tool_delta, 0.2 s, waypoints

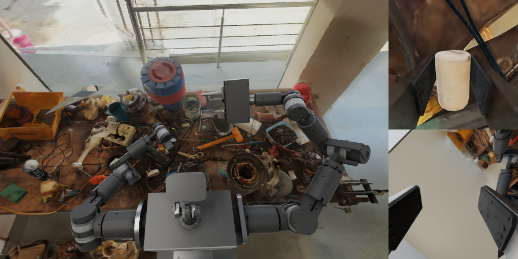R 27 602 491, -98 17 8, 8 75 -65, 55. L -183 1191 598, 11 99 7, 54 0 -84, 32. Camera 1226, -2 85 53, 100 3 0

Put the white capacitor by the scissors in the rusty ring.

R500500500500500500501 L503501491500501500468
